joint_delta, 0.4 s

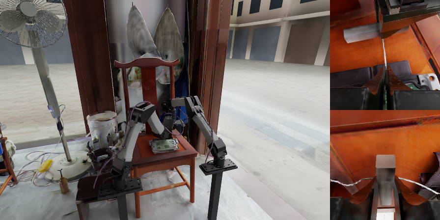R joints 16 142 126 -74 -3 110, 459 -108 453, -3 5 -100, -100 8 4, 20. L joints -53 120 61 36 -34 -13, 378 -82 475, 90 -28 -33, -31 -95 -1, 1. Camera -738 280 1094, 90 -28 -34, -30 -95 0

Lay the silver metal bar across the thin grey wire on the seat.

R504508509499529504489 L500500500500500500499
